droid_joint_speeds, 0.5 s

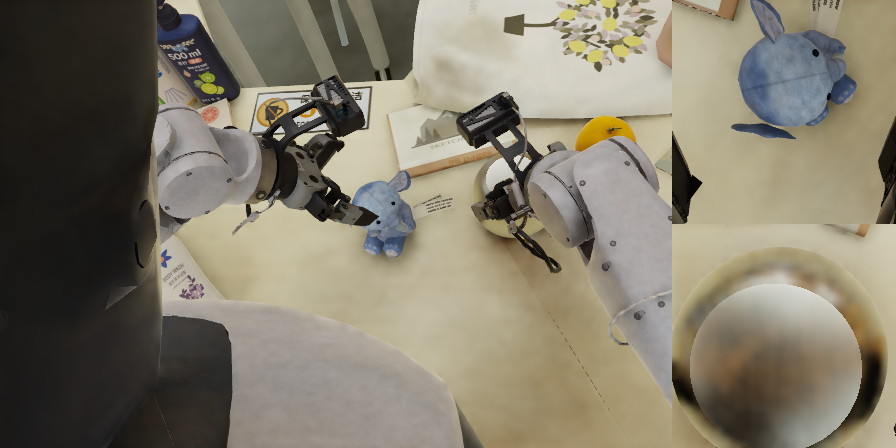R joints -69 -63 62 -96 -61 -6 58, 467 -134 41, 49 34 -80, 57 -82 0, 121. L joints 50 -53 -39 -107 42 -5 -61, 419 62 128, 33 -46 -82, -82 -58 0, 96. Camera 5 -181 852, 43 30 -85, 14 -95 -27

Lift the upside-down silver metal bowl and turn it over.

[-0.01, -0.01, -0.01, 0.05, -0.03, -0.01, -0.06, 0.33, 0.00, 0.00, 0.00, 0.00, 0.00, 0.00, 0.00, 0.19]
